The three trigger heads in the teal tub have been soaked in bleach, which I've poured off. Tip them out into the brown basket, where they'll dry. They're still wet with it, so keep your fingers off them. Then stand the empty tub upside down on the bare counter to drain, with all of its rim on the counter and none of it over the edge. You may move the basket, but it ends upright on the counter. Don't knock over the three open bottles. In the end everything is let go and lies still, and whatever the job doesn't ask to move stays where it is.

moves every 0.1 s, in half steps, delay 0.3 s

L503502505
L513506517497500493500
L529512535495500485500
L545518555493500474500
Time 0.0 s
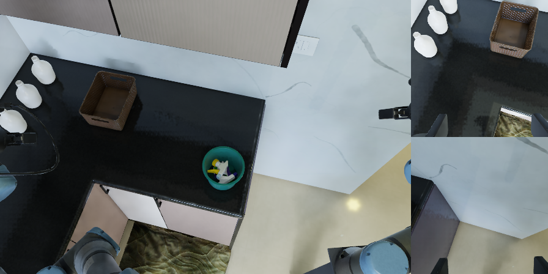C562 R640714379497588548600500506088 L367712356495587548600501508087

L566526570490500469500
L586536585483498464500
L611548592476498462500
L635560595470496459500
L662572593464496461500
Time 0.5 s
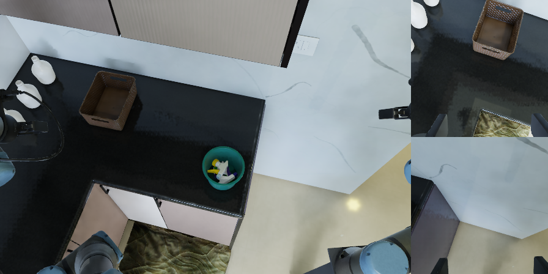C562 R640714379497588548600500506088 L377716367509589544599485509087

L684586584457494464500
L708598571451494471500
L723610549446494476500
L736618526444494484500
L740626500443494489500
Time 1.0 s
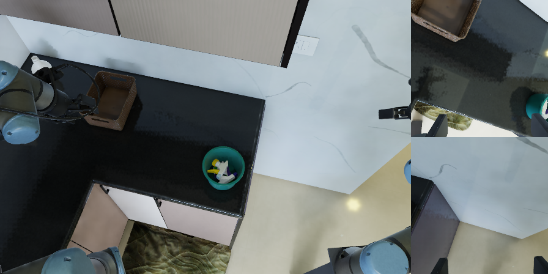C562 R640714379497588548600500506088 L411732387536591519590461520087

L739630475443494498500
L727630454444496504500
L711626434448496511500
L687618423456498515500
L659604419462498516500
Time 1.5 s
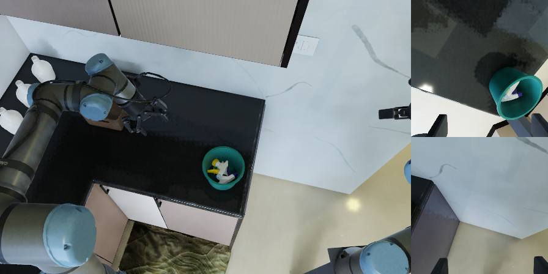C562 R640714379497588548600500506088 L464759389544588481584466542087

L627588426470498514500
L593566439477498511500
L556540461488500508500
L524516483495500503500
L507504495
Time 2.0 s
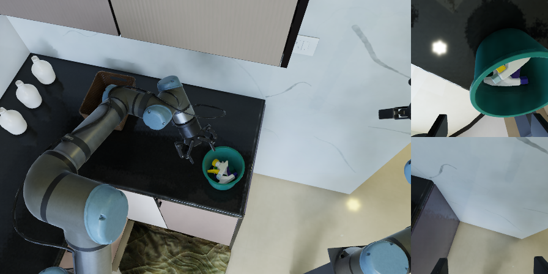C562 R640714379497588548600500506088 L501783372536582455586490551087

hold
hold
hold
L497506495493500496460
L492512488486500491460
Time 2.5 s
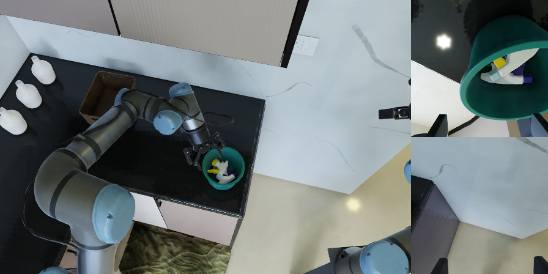C562 R640714379497588548600500506088 L506787368534581452586494551087

L487518483480500487460
L487518483480500487473
L488520481480500489489
L488520481482500490500
L491522484489500493500
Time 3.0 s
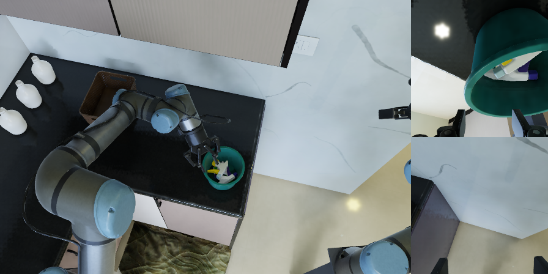C562 R640714379497588548600500506088 L505789366539573445585494552044

L492524488495500497500
L496526491
L495528493
L497528493500500500486
L495530493500500500486
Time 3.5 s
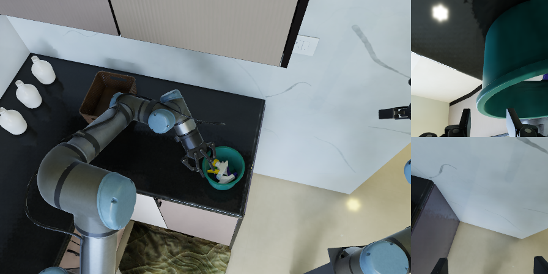C562 R640714379497588548600500506088 L503793363542567439585494552042

L497520495500500500460
L498512498500500500472
L500502500500500500475
L498502500500500500486
L498490500498500500486
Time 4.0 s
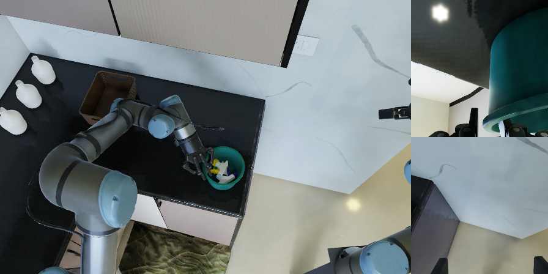C562 R640714379497588548600500506088 L502798361542567439585494552014

L498478500498500500486
L500466500
L502462502
L502462502
L502464502
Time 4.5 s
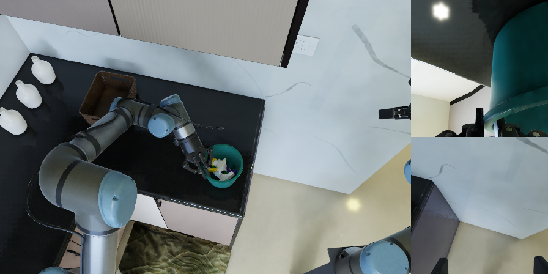C562 R640714379497588548600500506088 L502797361542566438585494552014

L500464500
L500464500
L500474500
L502486502
L502496502
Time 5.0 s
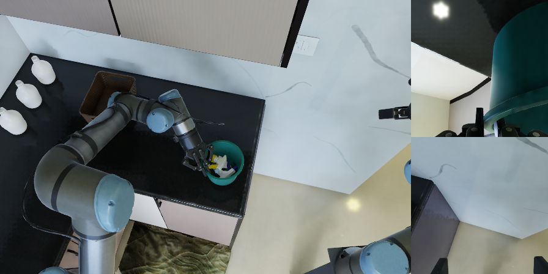C562 R640714379497588548600500506088 L502788361542566438585494552014

L502496502
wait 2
L499498504502502500490
L493500515507504497490
L484502533516508493490
L474504554523512489490
L466504572530516486490
L456502587534520483490
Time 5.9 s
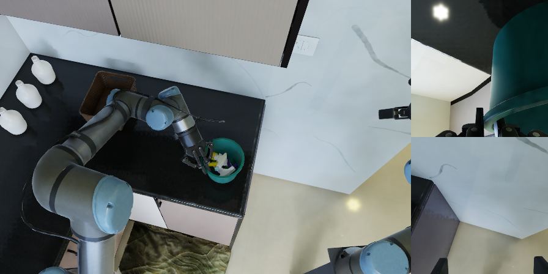C562 R640714379497588548600500506088 L502787363542567439586492551014

L447504601541524482490
L436504613545528483490
L427502625550532487490
L417500635554536487490
L405496641556538490490
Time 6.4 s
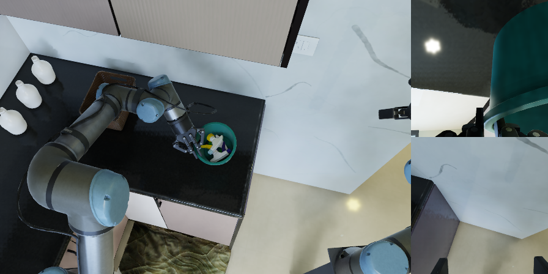C562 R640714379497588548600500506088 L493787381543577452590470533014

L394492647557540492490
L384486646558542498490
L375480648559542503490
L366474644557544509490
L360468641555542512490
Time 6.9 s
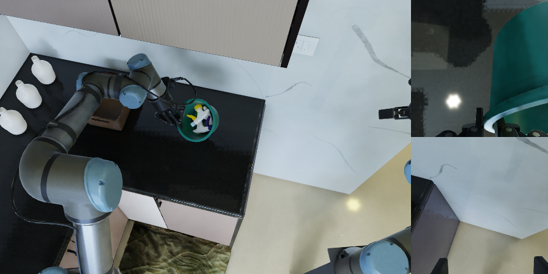C562 R640714379497588548600500506088 L472785412540589476590457490014

L354462632551542518490
L351458625549540521490
L350456614546540524490
L352454604541536528490
L355452591537534529490
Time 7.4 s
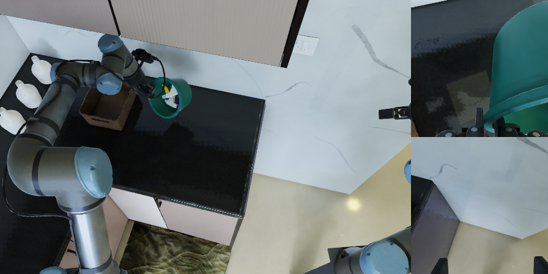C562 R640714379497588548600500506088 L441778444529596506581479445014

L363452580530530529490
L372454568526526528490
L387458557523522528490
L400464543517518524490
L421470534514514520490
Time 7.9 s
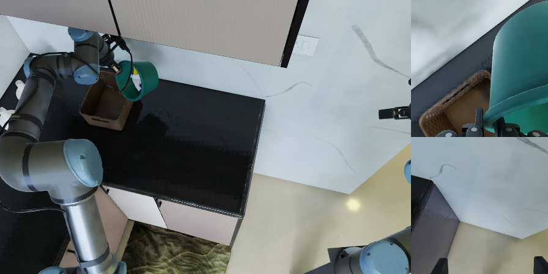C562 R640714379497588548600500506088 L409766465513595529563515424014

L439478523509510514490
L464488515506506510490
L482496506
L495502503
L498504502
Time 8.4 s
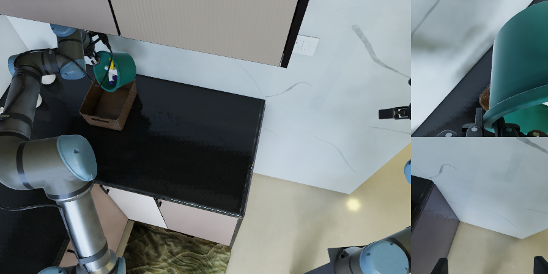C562 R640714379497588548600500506088 L390758474502592540549534420014

L498504502
L498504502
hold
hold
hold
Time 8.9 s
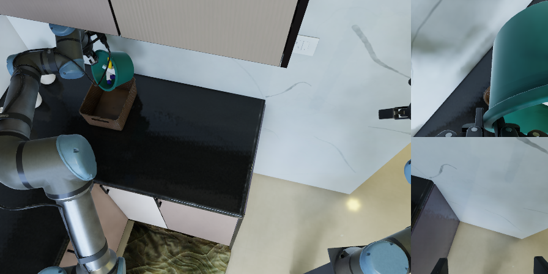C562 R640714379497588548600500506088 L389758474501592540549535420014

hold
L495508495508500492490
L490518490518500482490
L489520485521500480490
L490514488521500480490
L490516488520500482490
L489520485521500478490
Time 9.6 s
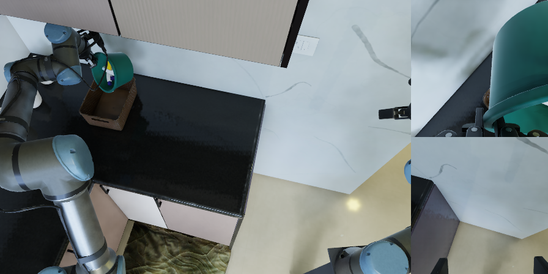C562 R640714379497588548600500506088 L388761474507589546551536422014

L487512483526500475490
L484504480529500472490
L484502480533500470490
L487502483533500470490
L489504485534500469490
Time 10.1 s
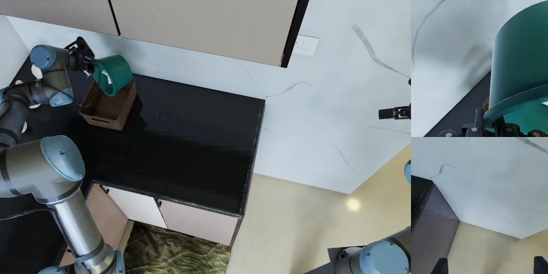C562 R640714379497588548600500506088 L384765470523575563558541430014

L489512483532500468490
L489512483530500468490
L489512483530500468490
L489510485532500468490
L489512485532500468490
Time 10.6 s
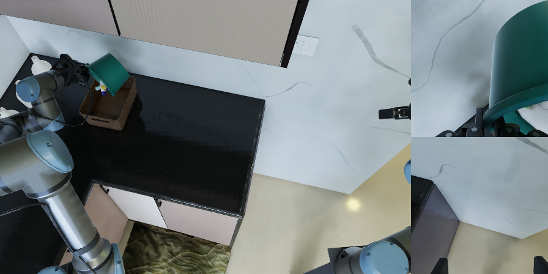C562 R640714379497588548600500506088 L381766467538548579569543441014

L490516488531500470490
L490518490529500472490
L495512493521500480490
L499492496516502483490
L500476498516502485490
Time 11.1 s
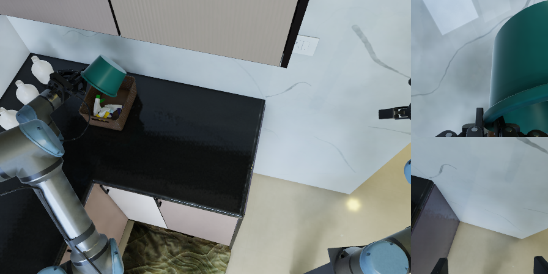C562 R640714379497588548600500506088 L379768464545520587578539451014

L500466500516500483490
L500468500513500487490
L502468500508500490490
L502468500506500493490
L502480498
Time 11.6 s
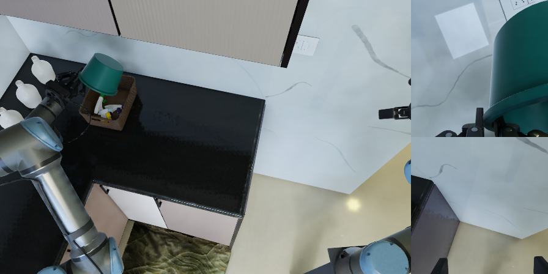C562 R640714379497588548600500506088 L378764464547500589583534456014

L502488500
L502494498
L502496500
L502496498
L502496498
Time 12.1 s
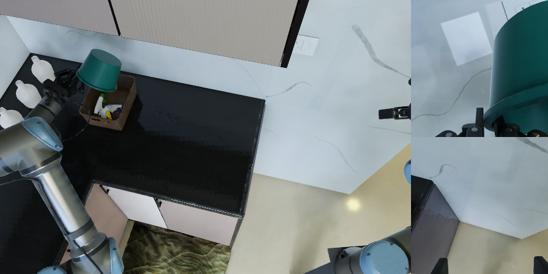C562 R640714379497588548600500506088 L378761464546497589584533457014

L502496498
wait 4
L512504501
L543514501495500497490
L588528499490496492490
L633546491485494486490
L667558476481490484490
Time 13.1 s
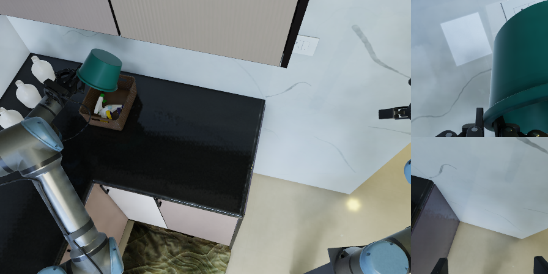C562 R640714379497588548600500506088 L380761464547497588584532457014

L690570454477490483490
L704576428473488484490
L704582402472488488490
L694584375471488492490
L674582354473488494490
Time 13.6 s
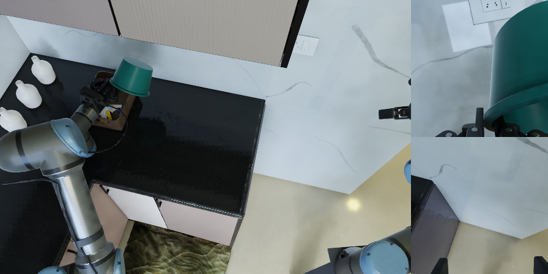C562 R640714379497588548600500506088 L413773458541505591589517459014

L648574340474486498490
L618564338477486501490
L588552345481488504490
L560540366485492503490
L539526396489494504490
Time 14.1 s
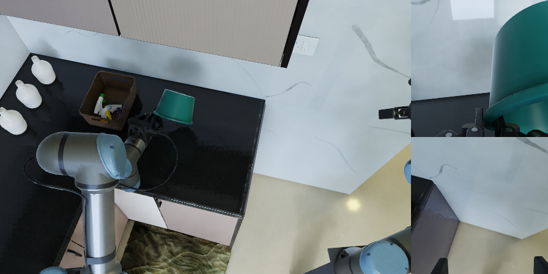C562 R640714379497588548600500506088 L454791428533523592594503466014

L521514435493496503490
L508506471
L499500494
hold
hold
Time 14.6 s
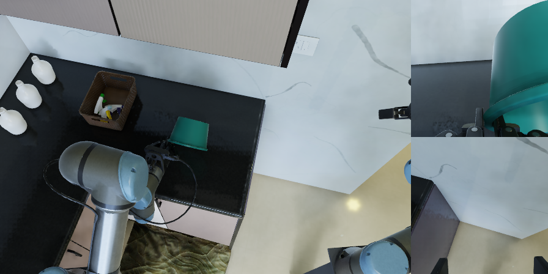C562 R640714379497588548600500506088 L465798403527533591596503471014

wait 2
L499508496509500498490
L498514491519500496490
L497524487524500495490
L497524485524500495490
L497524485524500495490
L497524485524500495490
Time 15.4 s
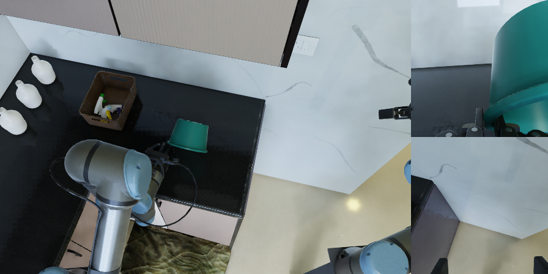C562 R640714379497588548600500506088 L465799401527526593596503471014

L497526487524500495490
L499528487524500495490
L500524490517500496490
L499518494509500498490
L499510496502500498514
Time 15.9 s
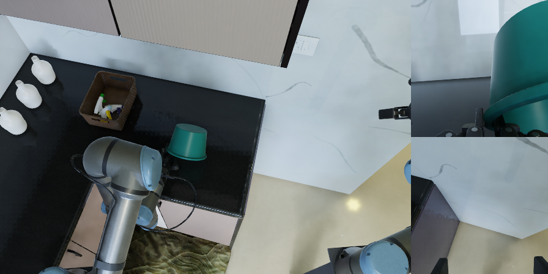C562 R640714379497588548600500506088 L464804398528506596596504472014

L500508500500500500514
L499512496487498501540
L495520493475496503540
L494526489467494503540
L494530490467496503540
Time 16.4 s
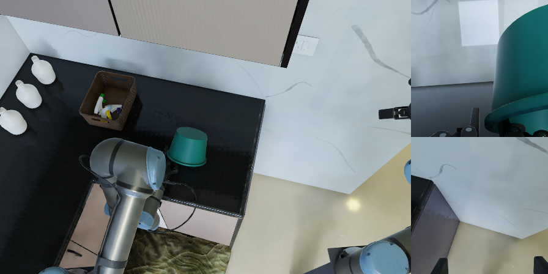C562 R640714379497588548600500506088 L464807397528502596596504472027

L492530488469496503536
L491528486471496504524
L488524481477496503511
L486522479481498504500
L485516476489500504500
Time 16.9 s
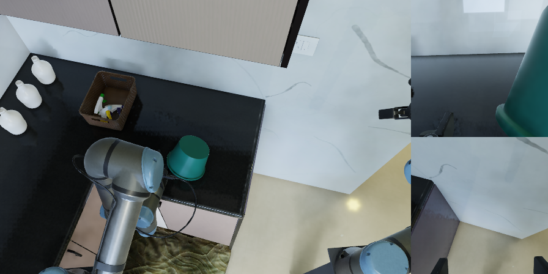C562 R640714379497588548600500506088 L462813395524524594597500475082

L483510476493500503500
L483506474
L482506471
L482506471
L482504471
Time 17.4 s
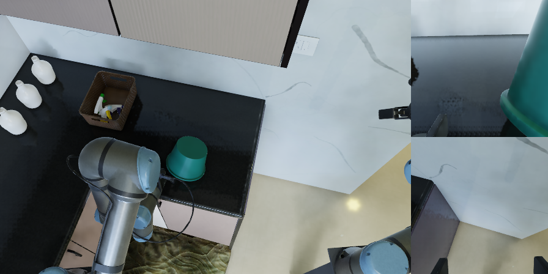C562 R640714379497588548600500506088 L459816390522535591597500476087

L482504471
L482504471
L482504471
L482504471
L482504471
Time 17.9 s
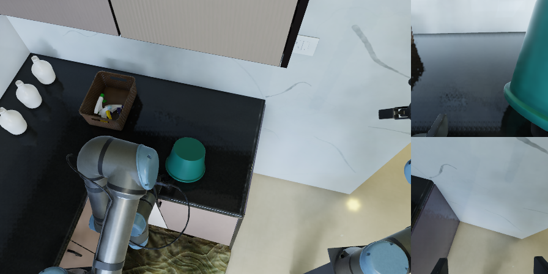C562 R640714379497588548600500506088 L455816384522535591597500476087

L482504471
L482504471
L483504474
L488504481
L489504483
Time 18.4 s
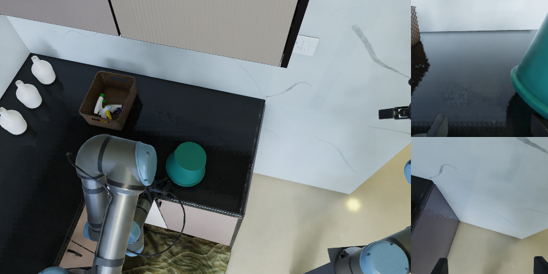C562 R640714379497588548600500506088 L451816378522535591597500476087

L489502483
L488504481
L488498481
L486492479
L488482481
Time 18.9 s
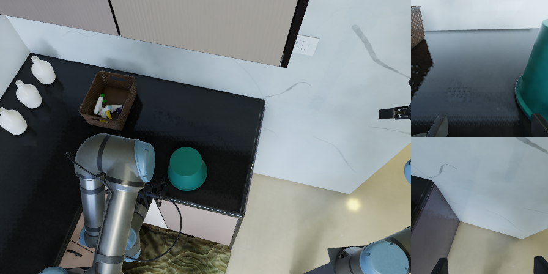C562 R640714379497588548600500506088 L448816373522535591597500476087

L491476486
L497470495
L498468498
L500480500
L500494498
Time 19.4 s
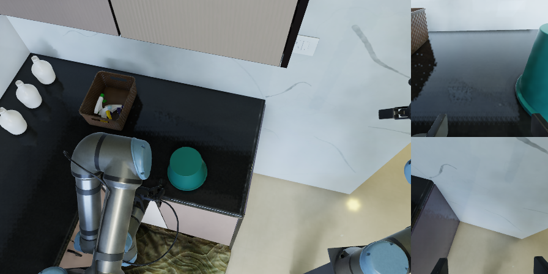C562 R640714379497588548600500506088 L446813370522536591597500476087

hold
hold
hold
hold
hold
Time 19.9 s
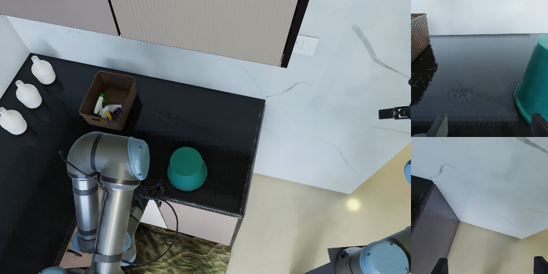C562 R640714379497588548600500506088 L446809370522535591597500476087

hold
hold
hold
hold
hold
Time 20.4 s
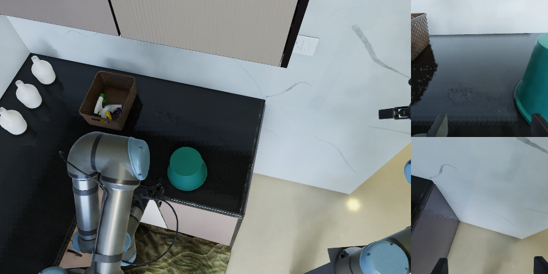C562 R640714379497588548600500506088 L446810369522536591597500476087

hold
hold
hold
hold
hold
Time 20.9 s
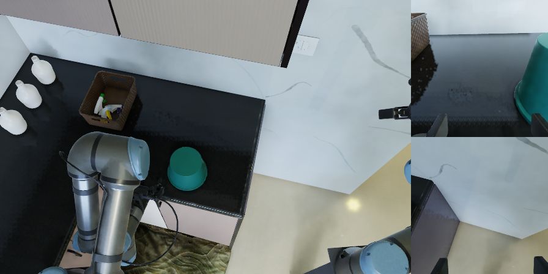C562 R640714379497588548600500506088 L446810369522536591597500476087

done
